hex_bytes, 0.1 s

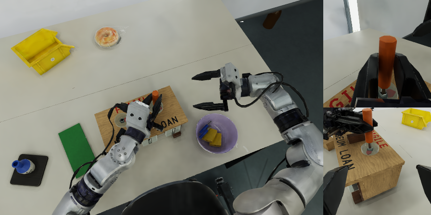R 96 504 280, -97 24 2, 2 0 100, 82. L -15 500 263, 44 1 90, 90 1 -44, 15. Camera 688, 0 91 42, 100 0 0

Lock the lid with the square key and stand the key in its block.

80080080080080080000E80080380470E7F87F3FFF
